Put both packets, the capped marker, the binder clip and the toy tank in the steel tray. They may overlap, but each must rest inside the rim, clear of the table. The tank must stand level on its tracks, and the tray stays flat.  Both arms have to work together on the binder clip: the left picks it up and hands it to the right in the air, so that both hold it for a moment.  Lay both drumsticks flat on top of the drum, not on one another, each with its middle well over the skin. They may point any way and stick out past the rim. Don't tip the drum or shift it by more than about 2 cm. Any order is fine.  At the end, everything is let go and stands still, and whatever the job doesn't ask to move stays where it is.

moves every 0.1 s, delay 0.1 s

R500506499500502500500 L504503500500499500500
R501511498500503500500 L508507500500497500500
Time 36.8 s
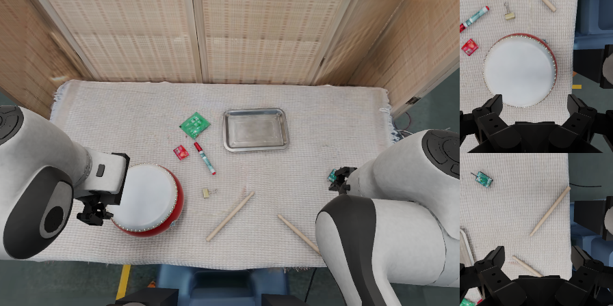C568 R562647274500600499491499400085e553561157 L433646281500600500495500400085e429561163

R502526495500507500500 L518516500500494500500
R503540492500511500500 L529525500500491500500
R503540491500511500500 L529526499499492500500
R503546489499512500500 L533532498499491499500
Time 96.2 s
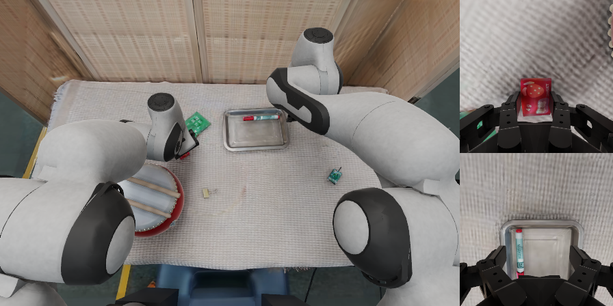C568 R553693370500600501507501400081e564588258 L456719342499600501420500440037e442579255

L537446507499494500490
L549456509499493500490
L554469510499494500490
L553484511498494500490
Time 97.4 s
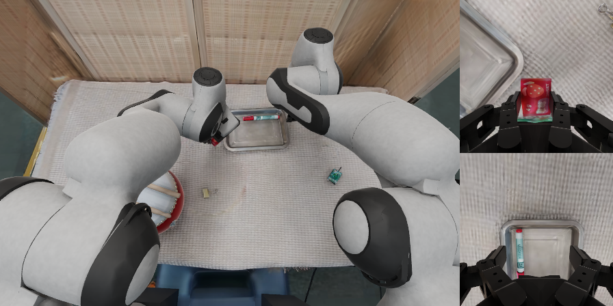C568 R553693370500600501507501400081e564588258 L490703349500600502430501429037e453580253

L537503515498495500490
L538509515499496500490
L539514516499495500490
L538516515499495500490
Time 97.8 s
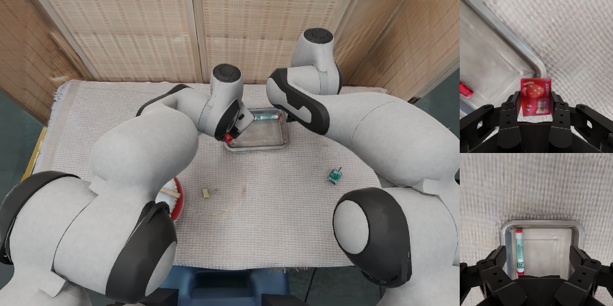C568 R553693370500600501507501400081e564588258 L501704352500600502433501426037e457585256

L534521514498495500490e521533515
L528524512498496500490e519532514
L521524511499496500490
L516519509499496500490
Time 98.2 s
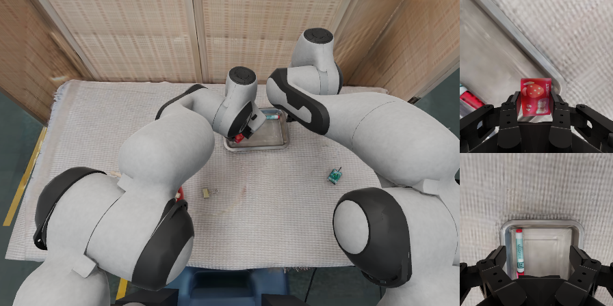C568 R553693370500600501507501400081e564588258 L509710354499600501435500424037e461592259

L512516508499497499490
L509513507499497499490
L507511506499497498490
L507510506499497498490
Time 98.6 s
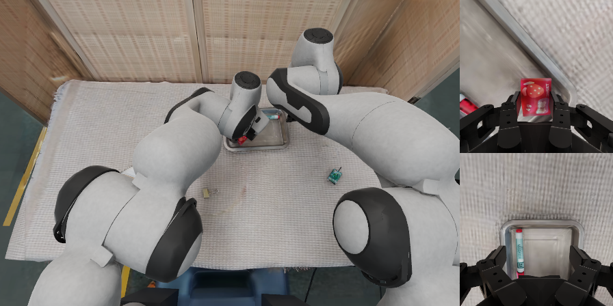C568 R553693370500600501507501400081e564588258 L511715355498600501436499423037e463596261

L507510505499497498490
L507510505499498498490
L507511505500498498490
L507509505500498498490
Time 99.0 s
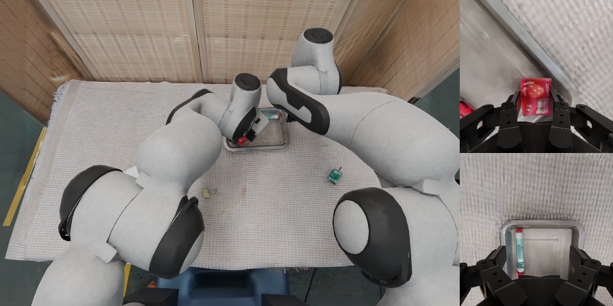C568 R553693370500600501507501400081e564588258 L511717355498600500437499422037e464598262

L507506505500498498490
L507503505500498498490
L507502505500498498490
L507501505500498498490
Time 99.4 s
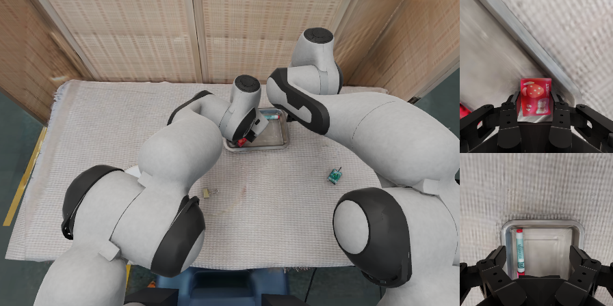C568 R553693370500600501507501400081e564588258 L511718355498600501437499422037e464599262

L507502505500498498490
L507502505500498498490
L507502505500498498490
L507502504500498498490
L507502504500498498490
L506502504
L505502503
L505502503
L505502503
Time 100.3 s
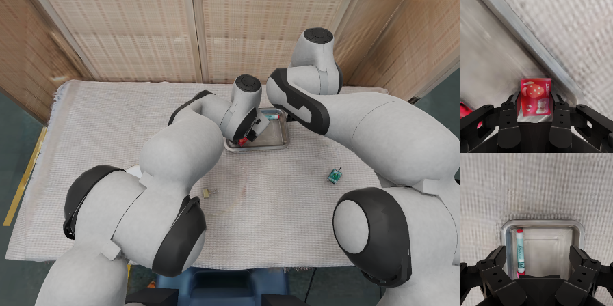C568 R553693370500600501507501400081e564588258 L512718356498600501437499422037e464599262

L505501503
L505501503
L504501503
L504501502
L504502502
L504502502
L505502502
L505501502
L505502503
L506504503
L506504503
L506505503
L506504503
L506503503
L505502503
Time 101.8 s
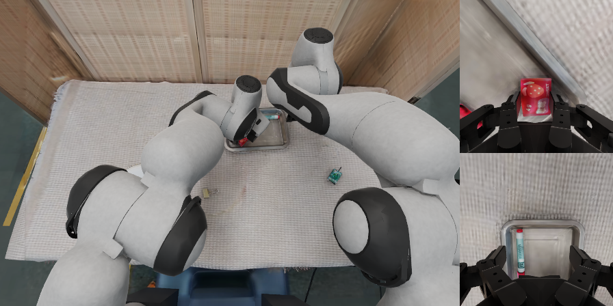C568 R553693370500600501507501400081e564588258 L512719356498600501437499422037e465600262

L505502503
L504501503499499499517
L503501502499499499517
L503501501499499499517
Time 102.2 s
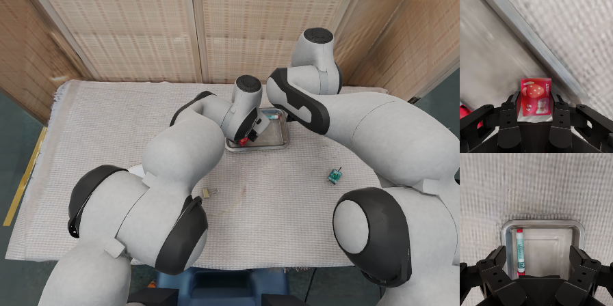C568 R553693370500600501507501400081e564588258 L513720356499600501438500422041e465601263

L502501500499499499512
hold
hold
hold
hold
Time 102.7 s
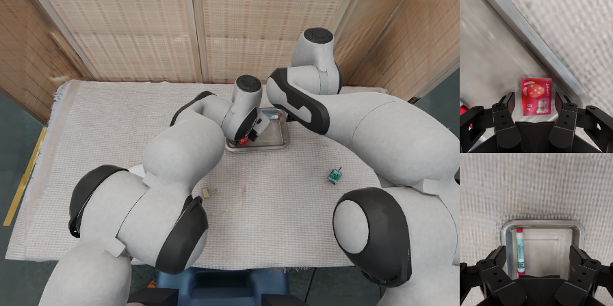C568 R553693370500600501507501400081e564588258 L513720356499600501438500421053e465601263

hold
hold
hold
hold
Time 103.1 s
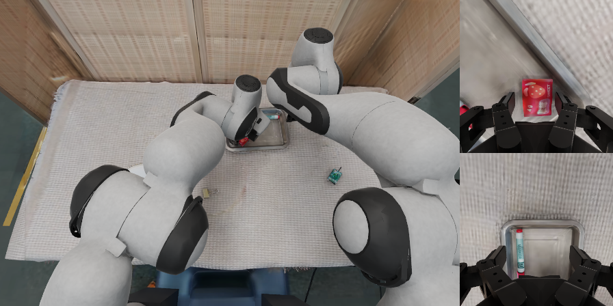C568 R553693370500600501507501400081e564588258 L513720357500600500439500421053e465601263

hold
L499494500
L499489500
L495475501500499500500
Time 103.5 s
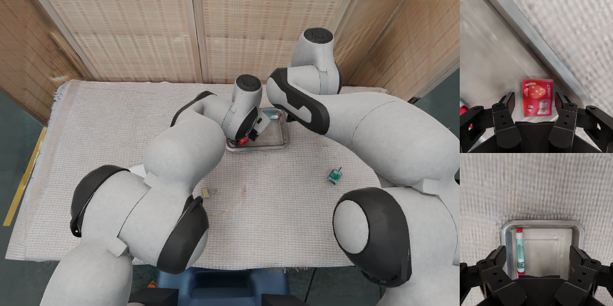C568 R553693370500600501507501400081e564588258 L513719357500600500439500421053e465601263

L490462501500497500500
L489464499500497500500
R496501500 L478464498500494500506
R493502500 L468468498499491499506
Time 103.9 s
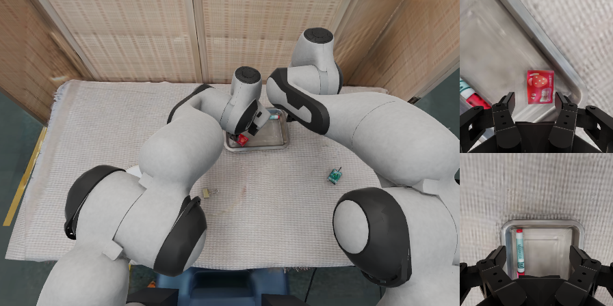C568 R553693370500600501507501400081e564588258 L512711359500600501441500420053e464598262

R490502500 L459471496499489499506
R483504500 L450479495499488499505
R476506501500501500500 L446485494499487499500
R470508501 L445490492499487498500
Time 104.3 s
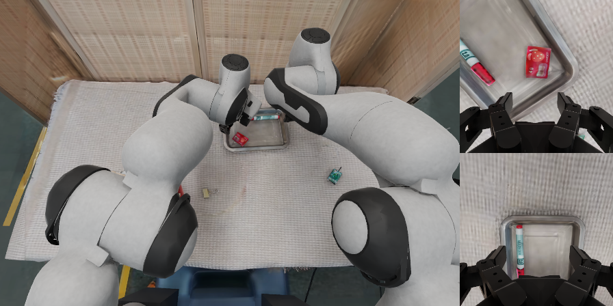C568 R549693370500600500509501400081e563589258 L500705363500600501449501414063e460594261

R476507502 L460493490499490498500
R471508503500503500500 L462496491499490498500
R466508504500504501500 L462497492500490498500
R459510505500504501500 L456498494500489498500
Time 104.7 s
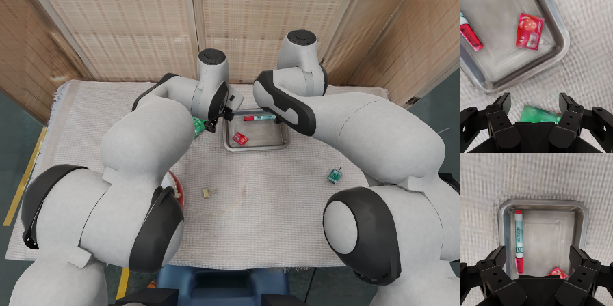C568 R541695370499600500509500400081e560590260 L488705365501600499458500409064e455591262

R467508504500504500500 L465497493501491499500
R465509504500504500500 L462497494501490499509
R463509504500504500500 L461497494501489498509
R459510504501504500500 L456497494501488498508
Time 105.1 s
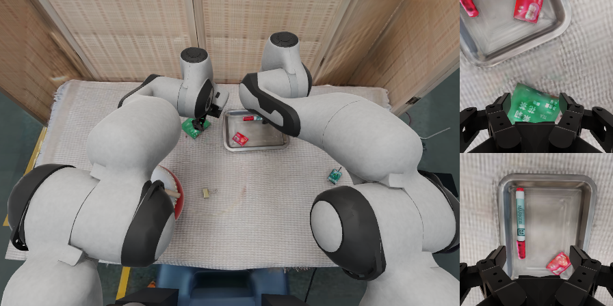C568 R529698371498600500508500400081e556593261 L476706367501600499467500406072e452591262

R468508504501504500500 L465496493501491498500
R466509504501504500500 L462496493500491499500
R465510505501504500500 L461497494500490498500
R460511506501504500500 L457497495500488498500
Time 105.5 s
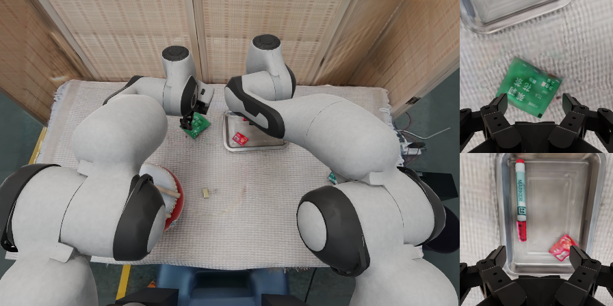C568 R518700371497600500508500400081e551596263 L465707369502600500476500403072e448590263

R469510505501504500500 L466497493500491499500
R467512505500504500500 L466500493500491499508
R465513505500504500500 L467503493500490499508
R461515506500504500500 L464505494500489498508
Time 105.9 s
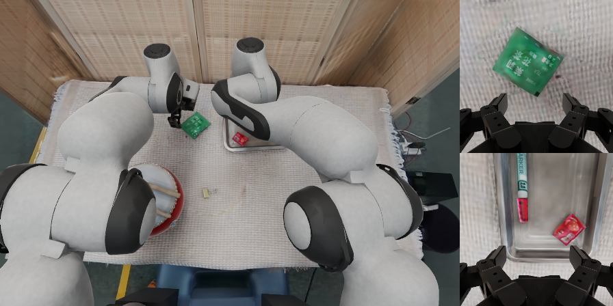C568 R508703371496600499507500400081e547600265 L454707370503600499484500401080e444591264

R456518506501504500500 L463512495500489498500
R454520506501504500500 L463519497500489499500
R461519506501504500500 L470521497501490499500
R466521507501504499500 L479527498501491499500
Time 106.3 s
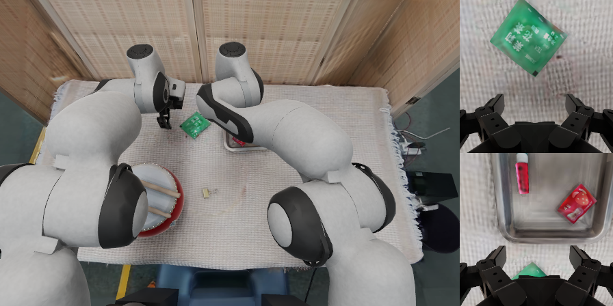C568 R494708371494600499506500400081e541606267 L443710371504600499494499400080e441592266

R471521508501504499500 L486528498501493499500
R477519508501504499500 L491524498501494499500
R481519508501504499500 L494521498501496500500
R485517507501504499500 L496516499501497500500
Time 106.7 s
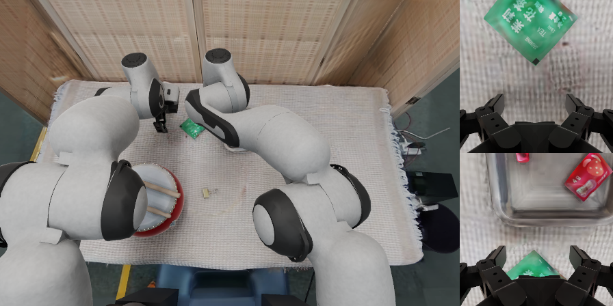C568 R487714372494600499505499400081e537614268 L439717370504600499499499400080e440595268

R488515506501503499500 L497513500
R491512506502503499500 L498510501
R493510505502503499500 L498508502
R495509505502503498500 L499507502
